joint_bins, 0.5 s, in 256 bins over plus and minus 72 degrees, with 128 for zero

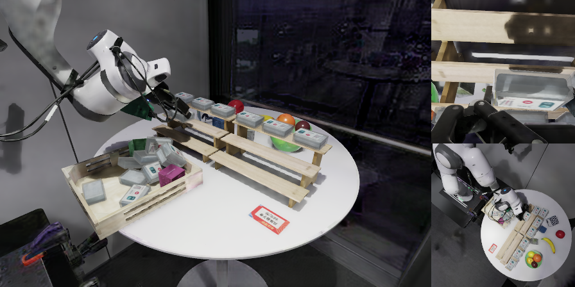R joints 56 23 -47 -132 -34 193 50, 647 160 137, 66 3 -75, -8 100 -3, 76. Camera 200 -490 453, 60 64 -49, 73 -69 -1

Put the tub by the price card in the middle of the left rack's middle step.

120 136 135 136 126 130 132 111
